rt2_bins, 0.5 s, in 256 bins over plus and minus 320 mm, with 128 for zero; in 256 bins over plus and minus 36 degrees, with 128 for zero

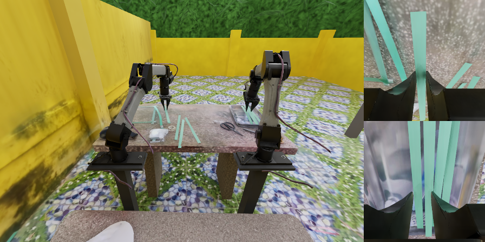R 430 -407 55, 31 -4 -95, -12 -99 0, 28. L 446 152 55, 11 3 -99, 19 -98 -1, 14. Camera -501 42 469, 88 0 -48, 0 -100 0

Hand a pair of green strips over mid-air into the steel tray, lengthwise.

0 128 128 128 128 128 128 171 109 109 130 129 130 182 255
